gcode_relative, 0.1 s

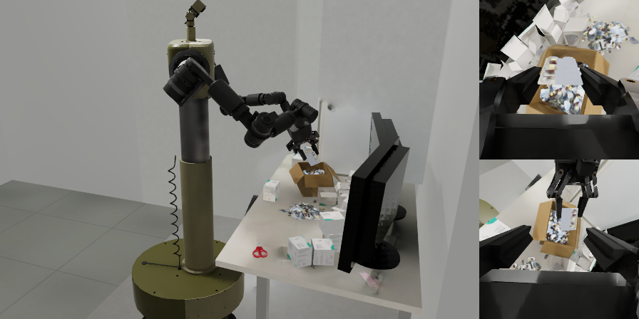R 567 -78 260, 25 63 -73, 90 12 41, 76. L 624 25 182, 39 -51 -76, -92 -29 -27, 57. Base. Camera 180 -1943 888, 4 94 -34, 100 -5 0

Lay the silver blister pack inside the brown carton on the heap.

T1 G91 G1 X0.0 Y0.0 Z0.0 A0.0 B0.0 C0.0 S77.6
T2 G91 G1 X2.7 Y-0.5 Z-5.2 A-1.1 B1.7 C1.7 S51.2
